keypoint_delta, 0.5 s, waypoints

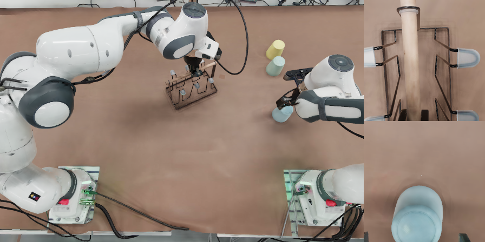R 447 932 374, 0 100 0, 99 0 15, 85. L 24 868 509, 1 100 -1, 42 -1 -91, 13. Camera 1040, -3 95 32, 100 3 0

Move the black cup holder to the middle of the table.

R499515501500499501500499501 L499502499512500472486500530
